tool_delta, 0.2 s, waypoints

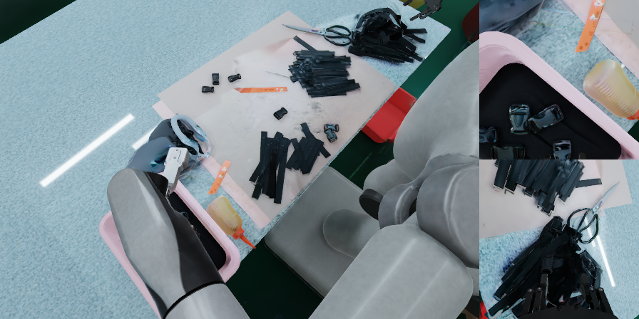R 547 623 786, -58 81 6, -42 -37 83, 45. L -142 688 92, 5 100 -8, 99 -5 -8, 39. Camera 795, 0 92 39, 100 0 0

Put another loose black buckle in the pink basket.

R500500500500500500501 L530518459500504507501
